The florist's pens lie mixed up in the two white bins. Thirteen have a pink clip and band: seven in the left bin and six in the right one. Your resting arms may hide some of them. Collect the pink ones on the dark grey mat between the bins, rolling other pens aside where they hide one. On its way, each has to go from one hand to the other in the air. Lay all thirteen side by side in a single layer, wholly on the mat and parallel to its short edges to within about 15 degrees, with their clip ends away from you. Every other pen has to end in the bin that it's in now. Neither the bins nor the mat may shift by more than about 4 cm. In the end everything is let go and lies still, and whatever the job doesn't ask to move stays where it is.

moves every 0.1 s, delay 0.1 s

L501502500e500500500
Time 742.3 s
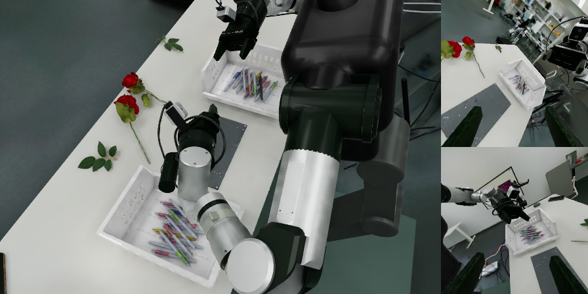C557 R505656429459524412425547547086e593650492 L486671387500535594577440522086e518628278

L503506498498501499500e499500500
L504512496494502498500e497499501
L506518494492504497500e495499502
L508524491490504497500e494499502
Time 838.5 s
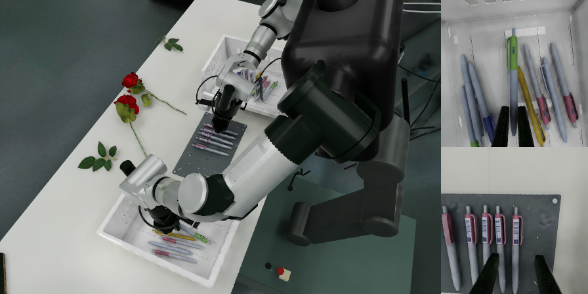C557 R500746436481598508538500593046e547655475 L466745337529594483451500413009e495652319

L511501510500493500491e505504497
L505501505e502502499
L501501502
hold
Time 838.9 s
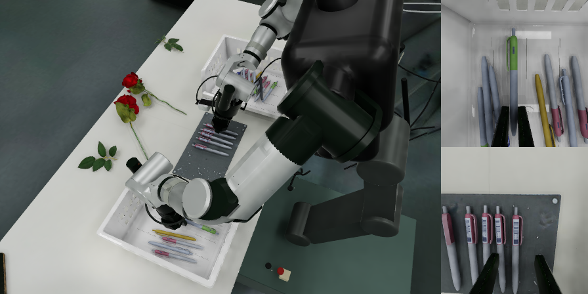C557 R500746436481598508538500593046e547655475 L471745341532594486462499408009e497653318

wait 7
L500503500
L500505500
L500506500
L500506499
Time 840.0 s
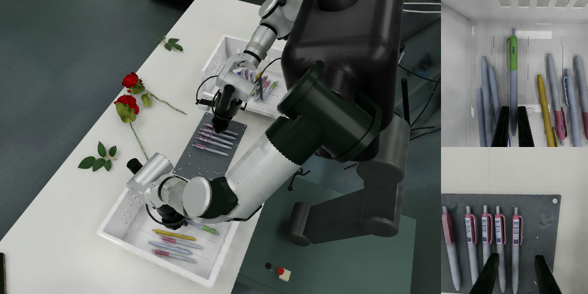C557 R500746436481598508538500593046e547655475 L472747341532594487462500408010e497654319

L500505499
L500504499
L499503500
L499502500500500500514
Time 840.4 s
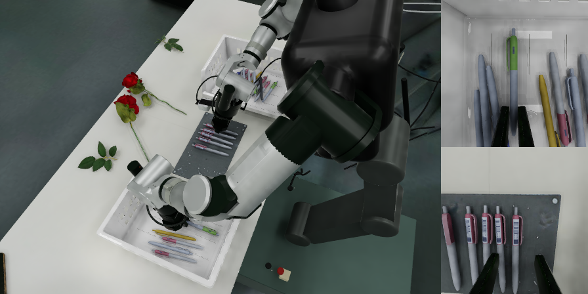C557 R500746436481598508538500593046e547655475 L472749341532594487462500408010e497654320

L499501500500500500507
hold
hold
hold
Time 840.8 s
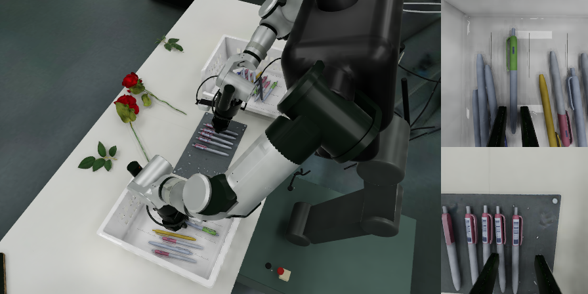C557 R500746436481598508538500593046e547655475 L471749341532594487462500408017e497654321

hold
hold
L500494500
L500488500
L501488497
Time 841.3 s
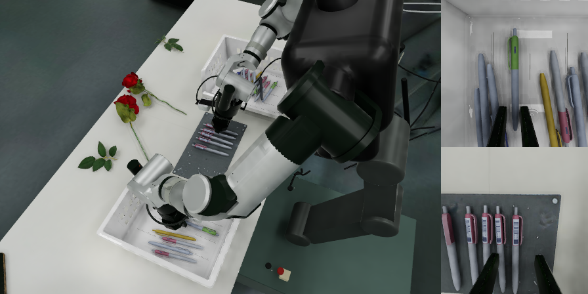C557 R500746436481598508538500593046e547655475 L471747342531594487461500408016e497654320

L501494497
L501498498
L501500498
L501500498
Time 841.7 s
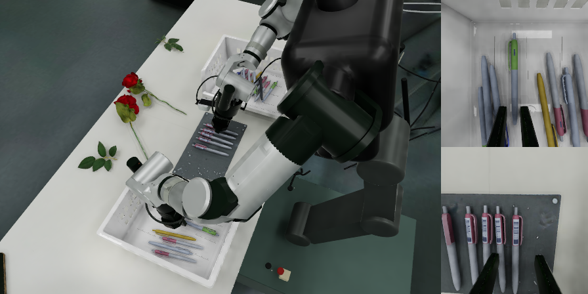C557 R500746436481598508538500593046e547655475 L471745341532594487461500408016e497653318

L501500498
L501500498
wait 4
L497498500501503501500e499498498
L489492500503512503500e496494494
L480486501504523506500e493488489
L474479504506533509500e491482485
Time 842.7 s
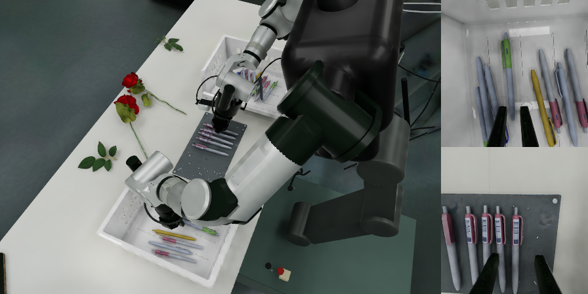C557 R500746436481598508538500593046e547655475 L469743341528595486450501413016e496651315

L475474505506541509500e490477480
L482471504505546508500e490474479
L491470504504549506500e491471477
L501472502503549504500e493469478
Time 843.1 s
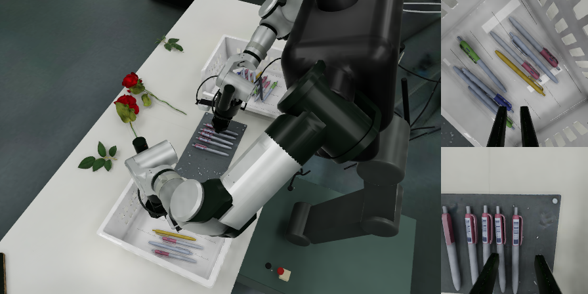C557 R500746436481598508538500593046e547655475 L461732343507598484409499459016e493642308

L510475501502546501500e495470480
L517478499501541499500e497472482
L519482498501534499500e498475485
L517487497500525499500e499481489
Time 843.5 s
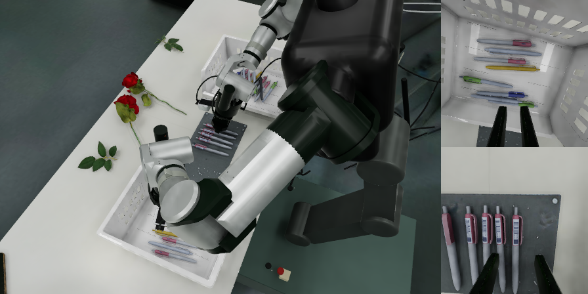C557 R500746436481598508538500593046e547655475 L466722343496599486403499523016e491630300

L511493499500515499500e500489494
L504497501500506500500e500496498
hold
hold
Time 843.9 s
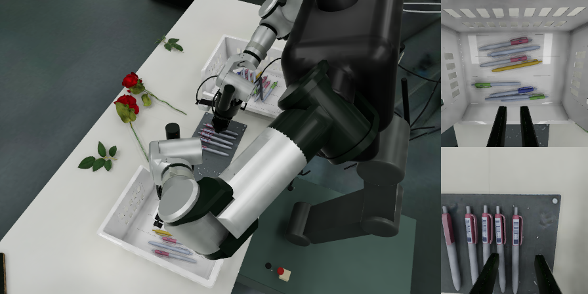C557 R500746436481598508538500593046e547655475 L470720342495599487408500540016e491626297

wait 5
L500500500499521497500
L500500500498542494500
L499500500498546494500
L499500500498546495500
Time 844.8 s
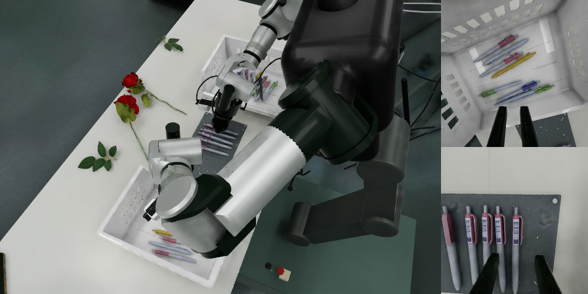C557 R500746436481598508538500593046e547655475 L470720342495599487427505568016e490625297

L499500500497546494500
L499500500497546494500
L499500501498546494500
L500500500498546494500
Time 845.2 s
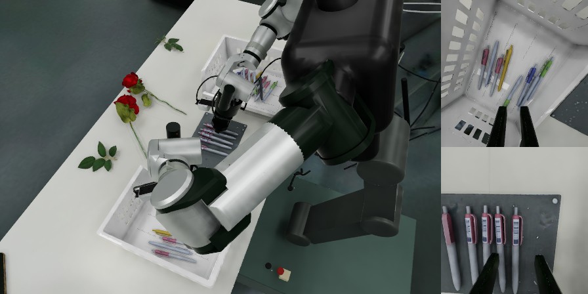C557 R500746436481598508538500593046e547655475 L470720342494599487500513599016e488622299

L499500500499525497500
L500500500500504499500
hold
hold
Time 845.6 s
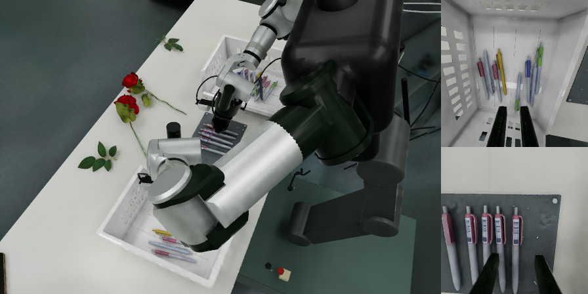C557 R500746436481598508538500593046e547655475 L470720342495599487530514594016e487621300

hold
L501507498501500500500e502503498
L507524489504498498500e509511492
L517544476506496496500e518520485
L525555462507495496500e525524481
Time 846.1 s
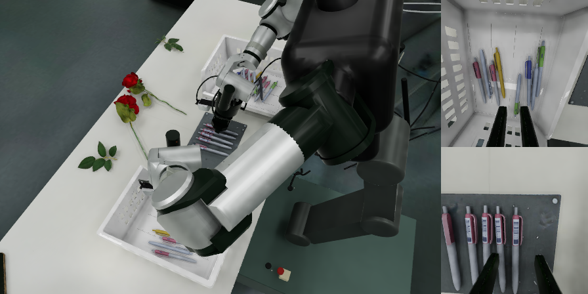C557 R500746436481598508538500593046e547655475 L471726339496600492529509595016e490624297

L531554455506496496500e529522480
L530544455503496497500e527518482
L522527469502497499500e519511489
L511511487e508504495
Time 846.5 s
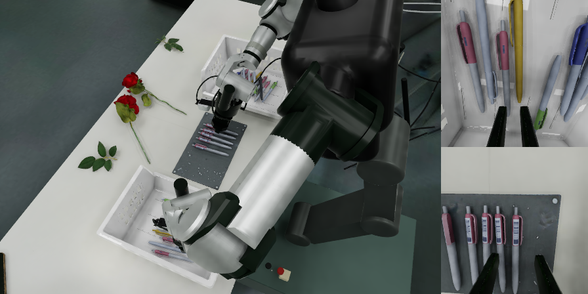C557 R500746436481598508538500593046e547655475 L481745323500600499525501597016e499631291

L503502498
hold
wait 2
L500504500
L500507500
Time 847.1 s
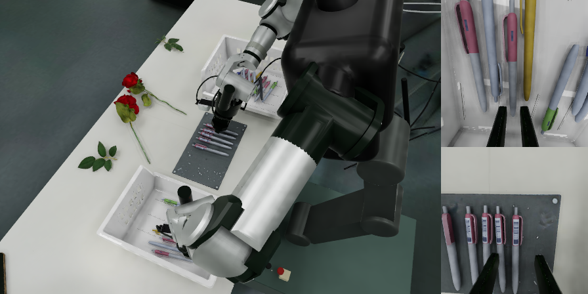C557 R500746436481598508538500593046e547655475 L482747321500600500524500597016e501632290

L501507501
L502507501
L502506501
L502505500
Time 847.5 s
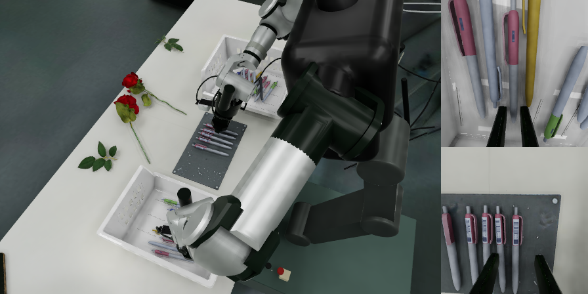C557 R500746436481598508538500593046e547655475 L482749321499600500524500597016e501634291

L501503500500500499483
L502501500500500499483
L501501501500500500491
L501501501500501500491
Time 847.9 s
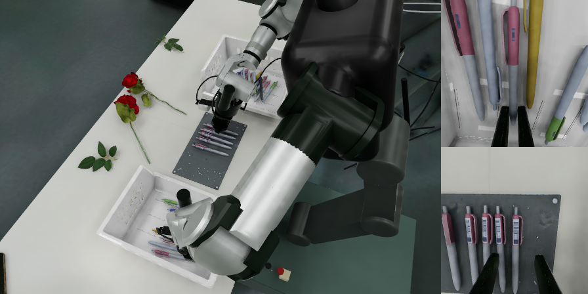C557 R500746436481598508538500593046e547655475 L482750321500600500524500597009e501634291

L502501501500501500491
L502495501
L502489501
L499485498
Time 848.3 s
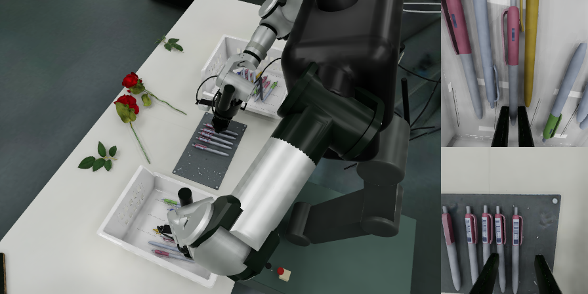C557 R500746436481598508538500593046e547655475 L483749321500600500525500597009e501634291

L498490498
L499496499
hold
hold
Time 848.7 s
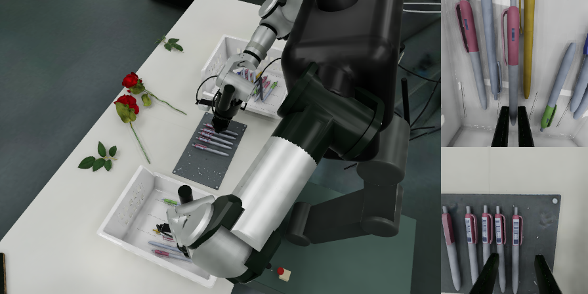C557 R500746436481598508538500593046e547655475 L483746321500600500525500597009e501631289

L498499499
L498499499
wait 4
R501498494496500500500e503500503
R502490478484500500500e511499511
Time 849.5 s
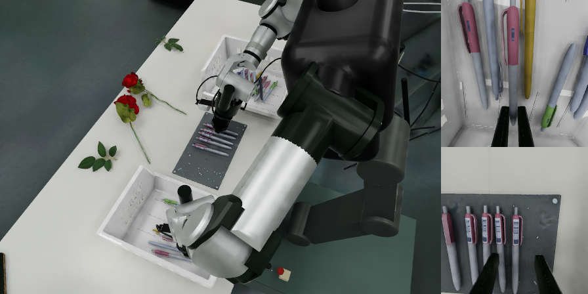C557 R500746436481598507538501593046e548655476 L483746321500600500525500597009e501631289

R500474462471501502500e522498520
R492452458464503507500e530495527
R483430463461504513500e535492530
R477415476464504518500e536488529
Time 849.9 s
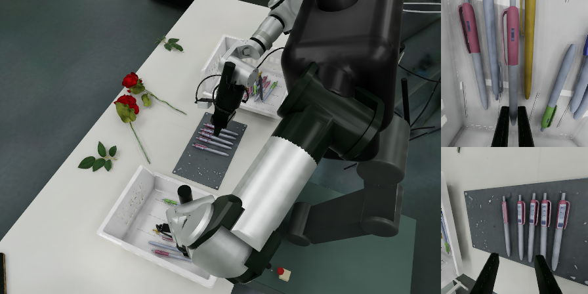C557 R497730419474590464537543582046e556653484 L483746321500600500525500597009e501631289

R477412490470505520500e533486525
R482424499478504517500e527487519
R490452503488503511500e517492511
R496482503496502504500e507497504
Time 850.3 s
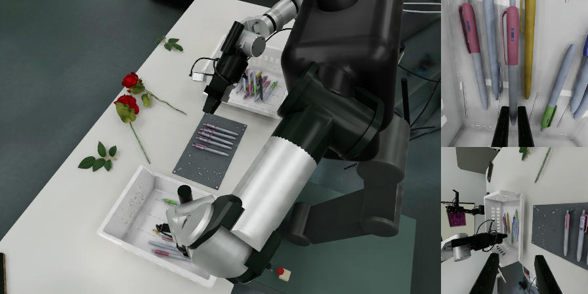C557 R489697415452560436524579556046e568648493 L483746321500600500525500597009e501631289

R501497501
hold
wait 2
L503500513503500498491e500503502
L510497548510500495491e501511506
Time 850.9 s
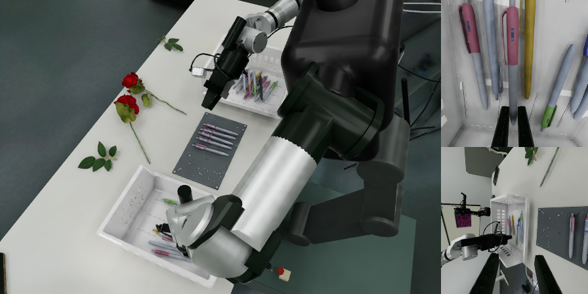C557 R488695415450558435523581554046e569648494 L483746322500600501525499597009e501632290

L520488592520501491491e503522511
L529471624530502488491e505529515
L532450636535503487491e508533519
L531429632538504487491e511534521
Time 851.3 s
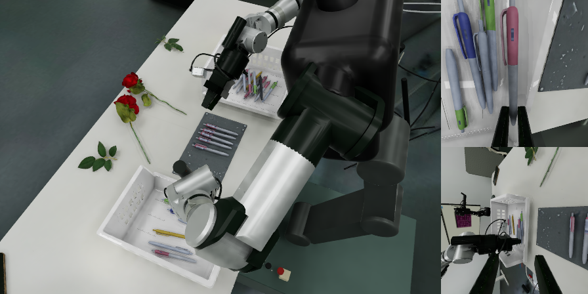C557 R489695415450558435523581554046e569648494 L492737362515594532524465590009e502640294

L526414616539505488491e512532521
L519412589536505491491e512527519
L512425560528503494491e511520515
L506453532517502497491e508513509
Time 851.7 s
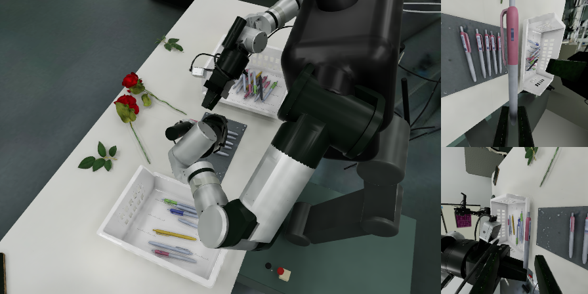C557 R489695415450558435523581554046e569648494 L501703405531561572521421558009e506652302

L503481512507501499491e504506504
L502497502
hold
hold
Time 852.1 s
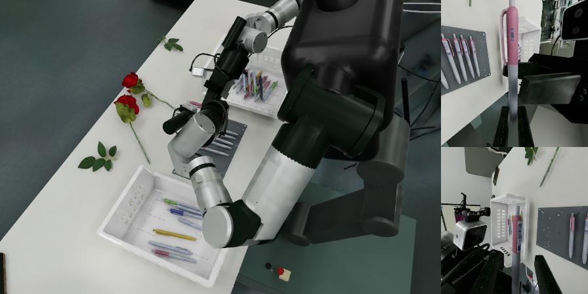C557 R489695415450558435523581554046e569648494 L502694410533553578521415549009e508654304

hold
R499500499500500500467
R499500499500500500467
R499500499500500501468
R499500500500500501484
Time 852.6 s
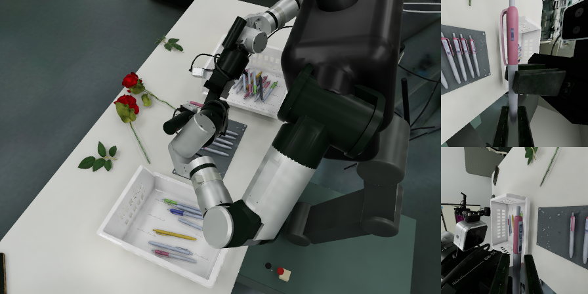C557 R489695415450558435523581554013e569648494 L502694410533553578521415549009e508654304

R499500499500500500492
R499500499500500500492
R499500499500500500492
L500499500500500500514
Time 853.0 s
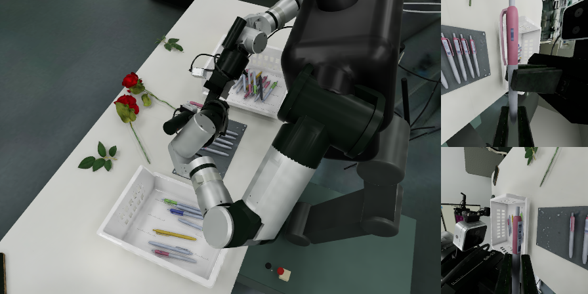C557 R488695415450558435523581554010e569648494 L502694410533553578521415549009e508654304

L500499500500500500508
L500498499500500500505
L499498497
L498498496
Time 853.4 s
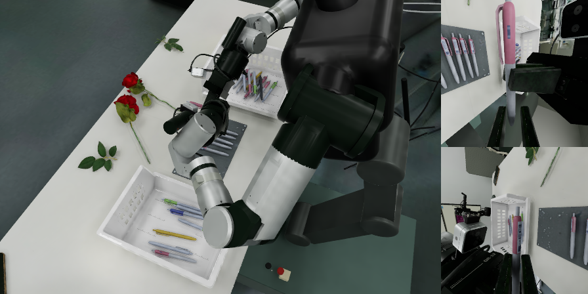C557 R488695415450558435523581554010e569648494 L503694410533553578521415549018e508654304

L497499496
L497498496
L497498496
L497498497
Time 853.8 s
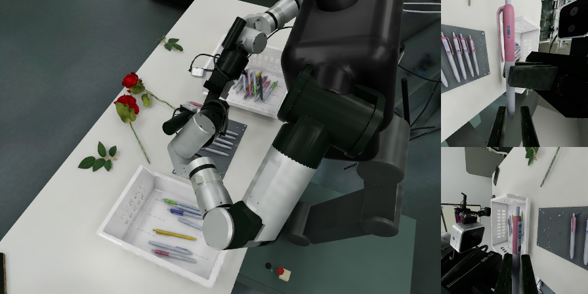C557 R488695415450558435523581554010e569648494 L502693409534553578520415549018e508654303

L497499497
L497499497
L497498496
L498498496
